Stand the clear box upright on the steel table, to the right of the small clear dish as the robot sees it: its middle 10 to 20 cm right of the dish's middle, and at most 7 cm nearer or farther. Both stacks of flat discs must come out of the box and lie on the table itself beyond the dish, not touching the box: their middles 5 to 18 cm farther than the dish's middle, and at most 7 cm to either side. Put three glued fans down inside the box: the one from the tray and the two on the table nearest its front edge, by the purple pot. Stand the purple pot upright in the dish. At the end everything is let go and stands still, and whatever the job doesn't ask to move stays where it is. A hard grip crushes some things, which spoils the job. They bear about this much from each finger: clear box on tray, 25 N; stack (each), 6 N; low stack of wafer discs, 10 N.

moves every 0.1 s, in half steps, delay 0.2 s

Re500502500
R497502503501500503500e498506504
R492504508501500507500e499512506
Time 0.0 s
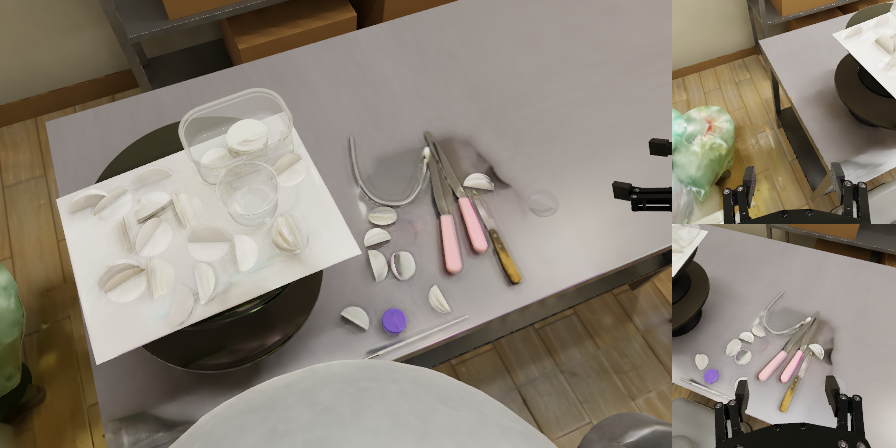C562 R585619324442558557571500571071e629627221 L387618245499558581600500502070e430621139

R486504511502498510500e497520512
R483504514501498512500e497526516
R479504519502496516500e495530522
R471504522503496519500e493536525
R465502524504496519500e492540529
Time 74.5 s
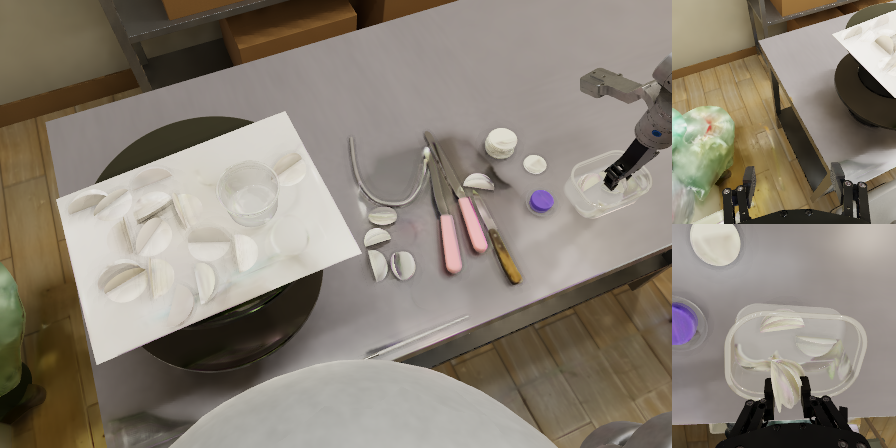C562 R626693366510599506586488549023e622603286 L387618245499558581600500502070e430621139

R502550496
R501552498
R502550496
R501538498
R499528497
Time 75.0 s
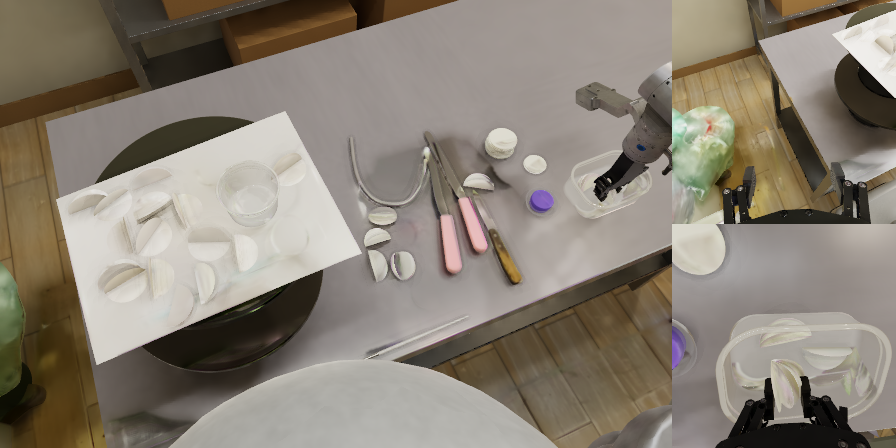C562 R626703365510599505589488543023e621605289 L387618245499558581600500502070e430621139

R498514499500500500514
R500506500500500500505
hold
hold
hold
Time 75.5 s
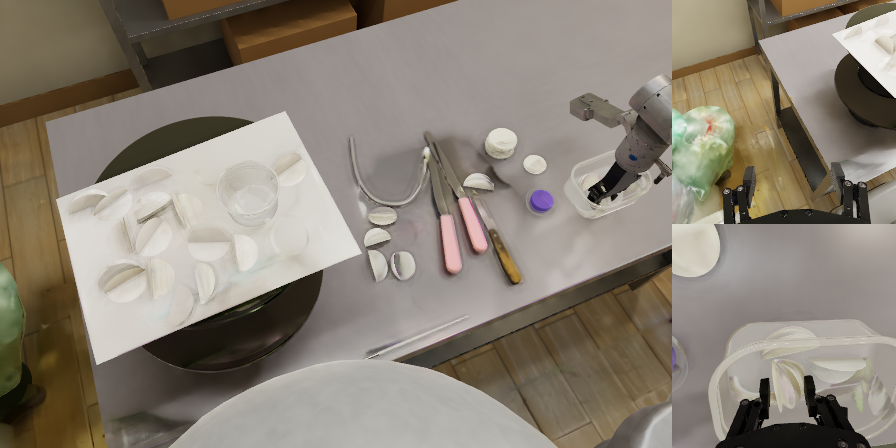C562 R626708365511599505589488544031e620606290 L387618245499558581600500502070e430621139

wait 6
R500476500
R500454500
R500412509502502501540
R502382514502502501540
R502382536504500502531
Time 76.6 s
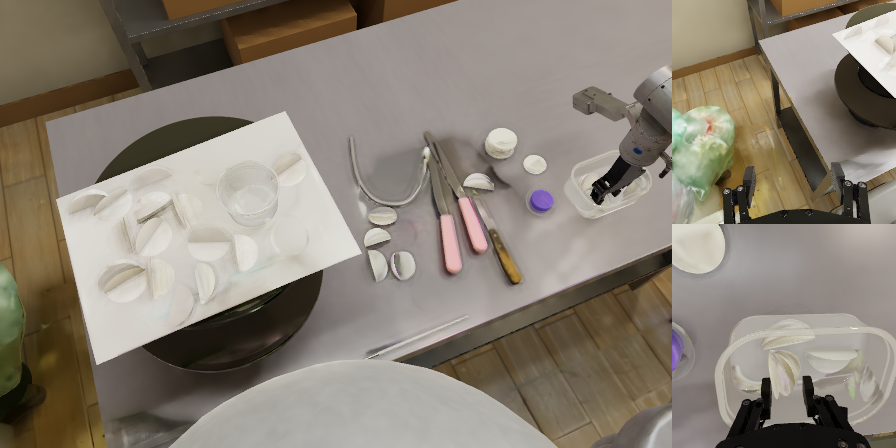C562 R626701365511599504589488544034e620605290 L387618245499558581600500502070e430621139

R504398550504500502512
R506426546
R505450537
R503476517
R502492505
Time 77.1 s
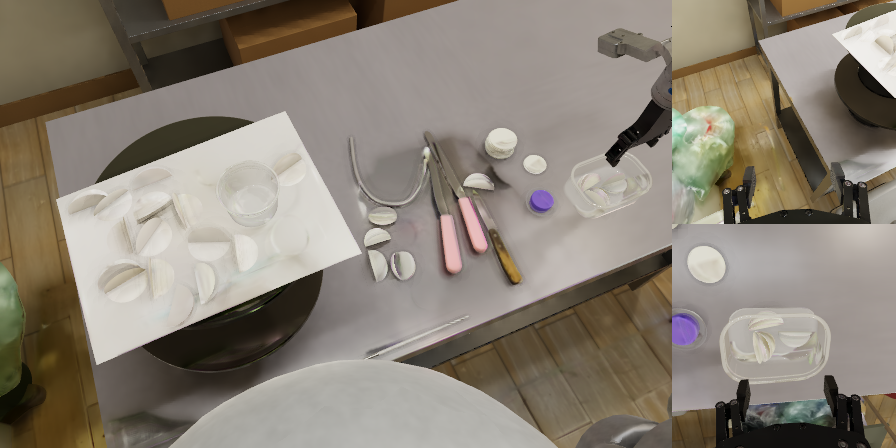C562 R627678373510599505589489544069e618598291 L387618245499558581600500502070e430621139

hold
hold
hold
hold
hold
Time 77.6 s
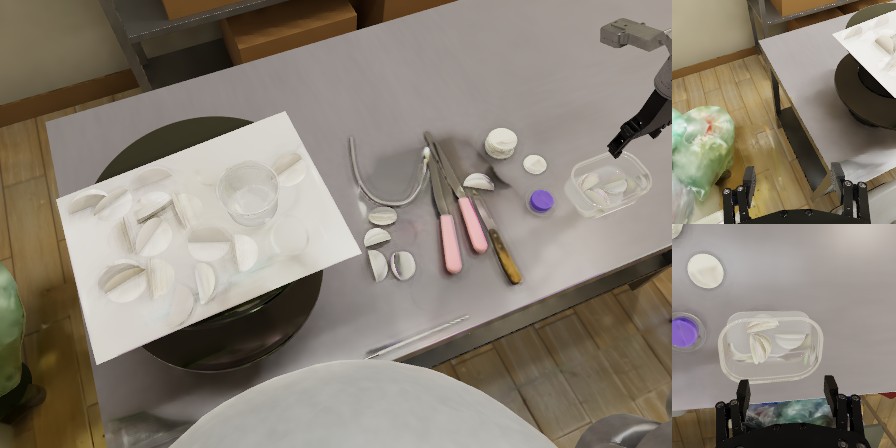C562 R627677374511599505589488544069e617597293 L387618245499558581600500502070e430621139

hold
hold
hold
hold
hold
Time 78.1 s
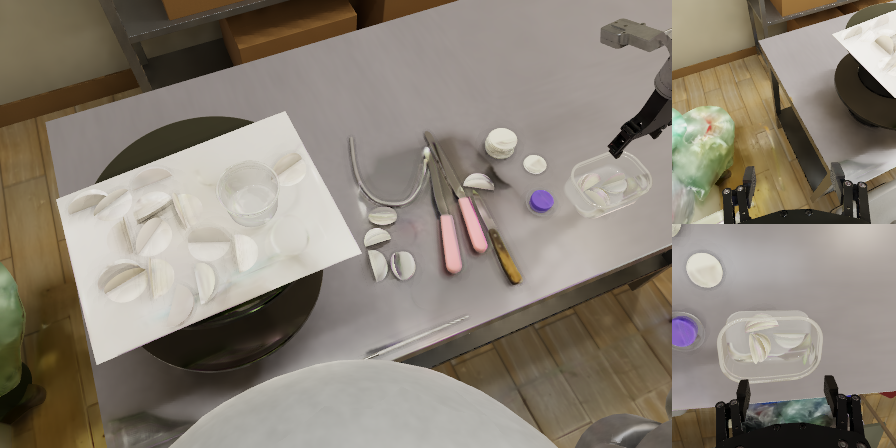C562 R627677374511599505589488544069e617597293 L387618245499558581600500502070e430621139

hold
hold
hold
hold
hold
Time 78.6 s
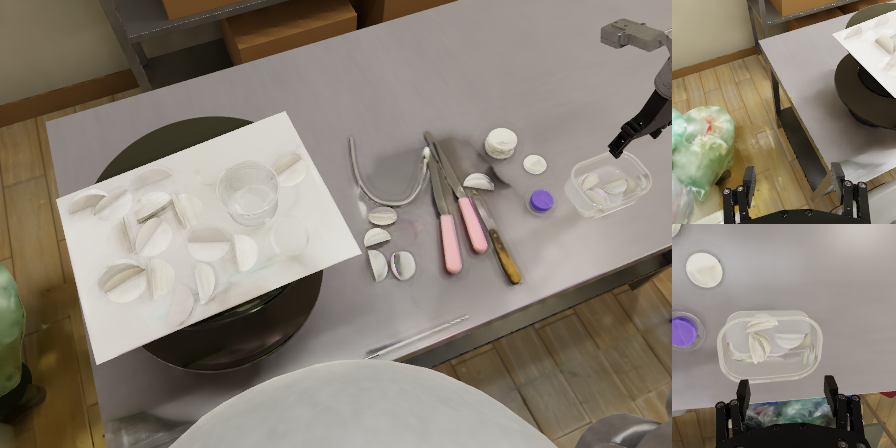C562 R627677374511599505589488544069e617597293 L387618245499558581600500502070e430621139

done
